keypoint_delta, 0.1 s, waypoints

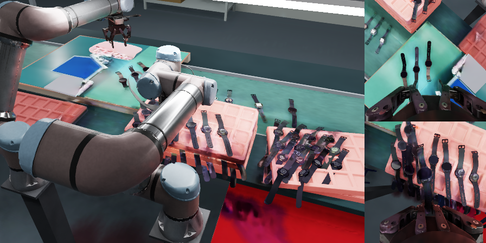R -42 733 900, 0 100 0, 100 0 3, 19. L -325 681 1536, 0 100 0, -93 0 -38, 60. Camera 940, 0 61 79, 100 0 0

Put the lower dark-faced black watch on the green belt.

R574502549520501500482501498 L499499500497500498506500501
